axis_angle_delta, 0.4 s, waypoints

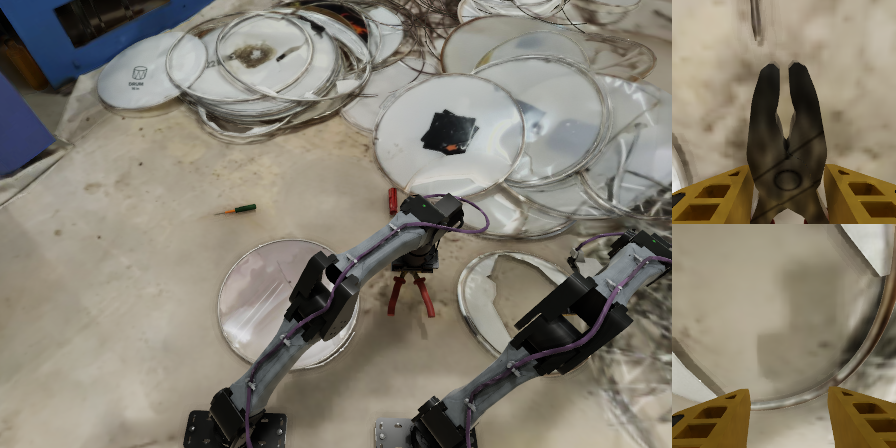R 251 -522 101, -1 2 -100, -4 -100 -2, 42. L 352 -170 86, 12 -3 -99, -3 -100 3, 36. Camera -116 -5 945, 56 1 -83, 3 -100 1

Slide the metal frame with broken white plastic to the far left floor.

right position: -0.3 -6.7 -0.7; rotation: -0.11 0.01 -0.99 11.4
left position: -0.2 -0.4 -7.1; rotation: 0.73 0.40 0.55 3.9; gripper: 0.0
